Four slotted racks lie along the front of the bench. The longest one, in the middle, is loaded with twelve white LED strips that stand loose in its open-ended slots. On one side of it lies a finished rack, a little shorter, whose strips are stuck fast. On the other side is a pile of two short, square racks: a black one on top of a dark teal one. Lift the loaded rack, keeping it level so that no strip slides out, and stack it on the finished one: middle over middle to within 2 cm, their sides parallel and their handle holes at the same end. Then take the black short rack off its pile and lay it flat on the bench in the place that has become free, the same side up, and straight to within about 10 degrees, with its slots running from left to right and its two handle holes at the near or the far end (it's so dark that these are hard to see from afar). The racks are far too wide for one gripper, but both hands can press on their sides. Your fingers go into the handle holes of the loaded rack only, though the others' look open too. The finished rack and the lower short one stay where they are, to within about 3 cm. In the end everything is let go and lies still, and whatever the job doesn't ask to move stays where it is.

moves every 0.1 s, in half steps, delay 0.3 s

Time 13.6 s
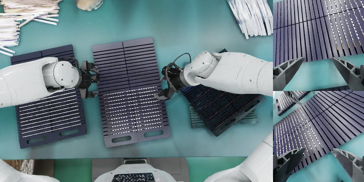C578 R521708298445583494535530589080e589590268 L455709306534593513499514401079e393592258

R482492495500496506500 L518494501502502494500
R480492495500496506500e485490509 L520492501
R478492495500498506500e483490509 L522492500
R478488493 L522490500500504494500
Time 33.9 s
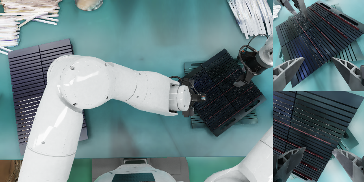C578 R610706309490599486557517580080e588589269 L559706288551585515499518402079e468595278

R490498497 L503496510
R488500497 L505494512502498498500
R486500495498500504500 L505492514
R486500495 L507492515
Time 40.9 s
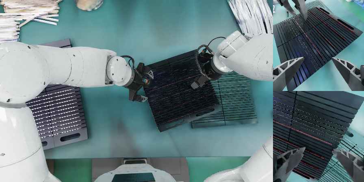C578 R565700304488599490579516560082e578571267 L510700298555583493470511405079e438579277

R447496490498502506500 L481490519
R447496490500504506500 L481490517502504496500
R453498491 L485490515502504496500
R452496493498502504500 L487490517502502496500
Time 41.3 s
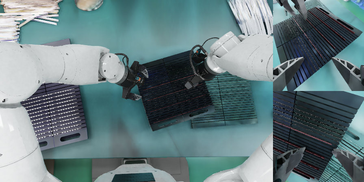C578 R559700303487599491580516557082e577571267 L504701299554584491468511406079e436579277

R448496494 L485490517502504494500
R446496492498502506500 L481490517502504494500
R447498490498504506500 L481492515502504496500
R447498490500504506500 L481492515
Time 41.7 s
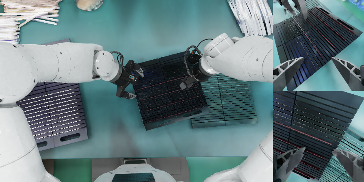C578 R554701303487599491582515555082e575571268 L499701300554583488464511407079e433579276

R447496490500502506500 L481492515502504496500
R447496490498502506500 L481492515502504496500
R450496493498502504500 L487492515
R450496493500502504500 L487492513502502496500
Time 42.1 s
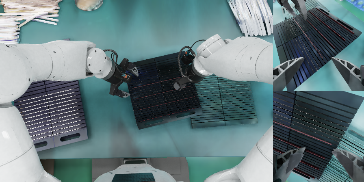C578 R548701302486599492584516551082e573570269 L493701301554583486461510409079e431579276

R448496492500502506500 L485492513502504494500
R444496492500504506500 L481492513502504494500
R444496492500504506500 L483494513500504496500
R446496492498502506500 L483494511500504496500
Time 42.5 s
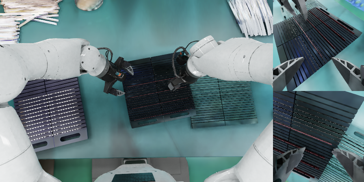C578 R543701301487599492586515549082e570570270 L488701303553583485458511410079e429580275

R446496494498502506500 L483494513502504496500
R444496494500502506500 L483492511502504496500
R450494495500502506500 L489492511502504496500
R450494495500502506500 L489494509500504494500
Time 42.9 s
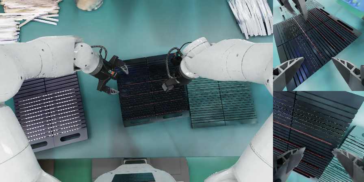C578 R537701300486599492588516545082e567570271 L482701304552583483455511411079e427581275

R448494494500504506500 L487494509500504494500
R444496494500502506500 L483494509
R444496494500502506500 L483494511500504496500
R444496494500504506500 L483494511500504496500
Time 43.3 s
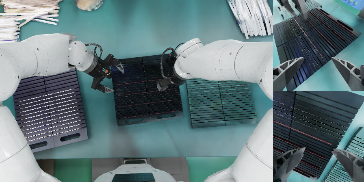C578 R531701300486599493589516542082e564570272 L477701305552583481452511413079e425582275

R446494494502504506500 L485494511502504496500
R450494495 L489494509502504496500
R450496495500502504500 L487496509500504494500
R446498496 L485498509500504494500
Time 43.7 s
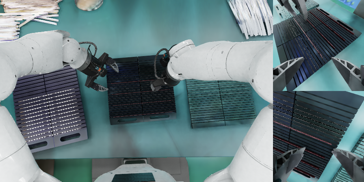C578 R525702299486599494591516539082e561570273 L471702306551583480449510415079e423583275

R444500496500502506500 L483500509
R454498499502502506500 L493498508500502496500
R458504499502502506500 L498506506500504496500
R458510499e503522512 L498512506
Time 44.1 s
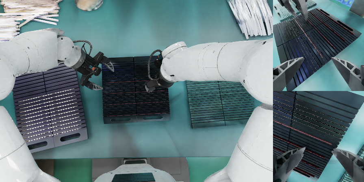C578 R520703298486599494592515537082e558571274 L465702308551583478446511416079e421585275

R462516497e507528513 L502516502
R466514500499500508500 L506516502e490522501
R474510502500500506500 L512512503e490520501
R478508502 L516508503
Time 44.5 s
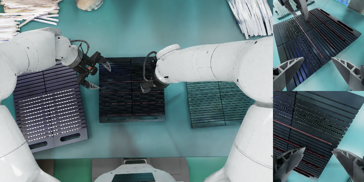C578 R517706298486599494592515536082e557574276 L462705308550583477445510417079e420588275

R478506502 L516502503
R480504501e514516505 L516502505
R480502501e518514503 L516500505
R480500501 L516500505504500496500
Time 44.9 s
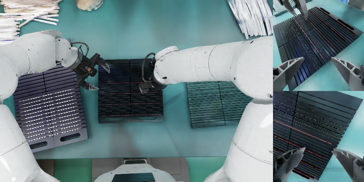C578 R516708298485599494592516535082e558577277 L462709308550583476445510417079e419590276

R484500499 L512500503506500496500
R486500499 L510498503508500499500
R488500499500500504500 L506498500508498499500
R490498497 L502498500510498499500
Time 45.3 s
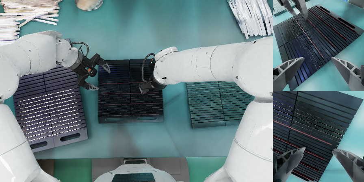C578 R516709298485599495592516536081e560579278 L462709308550584478444512418079e419591276

R494498498500500502500e516508499 L498496500508498499500
R500498498e518508499 L492496499506500500500
R506494498 L486492499
R514490499 L478490498
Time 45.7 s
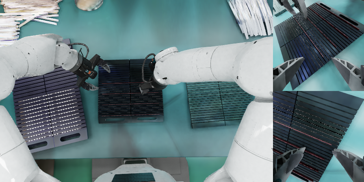C578 R516710298485599495592516536081e561579278 L462709309550585483445517418079e418589275

R514480501 L480482499
R510472501 L484476499
R508470501 L488472499
R506470500 L492470499
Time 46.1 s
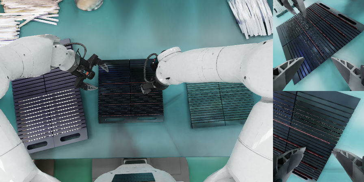C578 R518708298484599494592517536080e564578276 L459707309550585485444518419079e417586273

R502468500 L494470498
R500466502 L496468500e483480485
R500466502e517486487 L496468500e483482483
R498468502e517488487 L500468502
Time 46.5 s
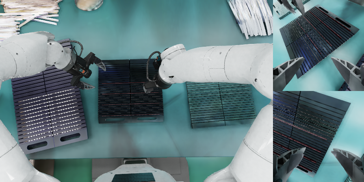C578 R519702297484599494592517536080e566575274 L458702309550585485444518419079e415582271

R496468502 L500468500
R496474502 L500476500
R498486502 L498488500
R498494502 L496498498
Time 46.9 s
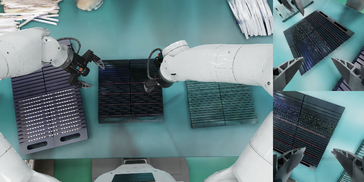C578 R520696297484599494592517535080e568572272 L457696309550585484444518419079e413579269

R498498500 L496500498
hold
hold
hold
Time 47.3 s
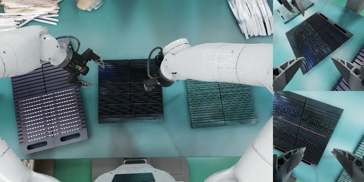C578 R520695297484599494592517535080e569570271 L458694309550585485444518419079e413578268

hold
hold
hold
hold
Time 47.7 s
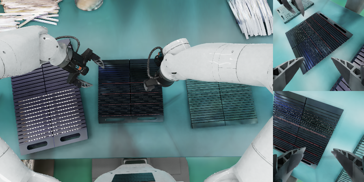C578 R519695298484599494592517536080e569570271 L457694309550585485444518419079e413578268

hold
hold
hold
hold
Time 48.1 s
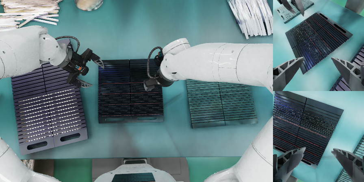C578 R519695298484599494592517536080e569570271 L457694309550585485444518419079e413578268

hold
hold
hold
hold
